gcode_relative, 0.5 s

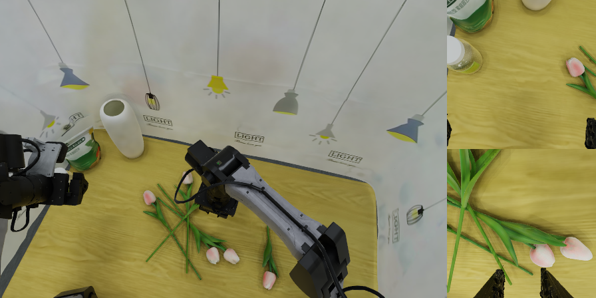R 260 10 144, -9 11 -99, -24 -97 -8, 28. L 257 358 270, 46 0 -89, 1 -100 1, 94. Camera 25 -14 895, 50 1 -87, 7 -100 2

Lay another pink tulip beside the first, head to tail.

T1 G91 G1 X-20.4 Y80.9 Z-23.7 A1.5 B0.1 C-11.4 S27.8
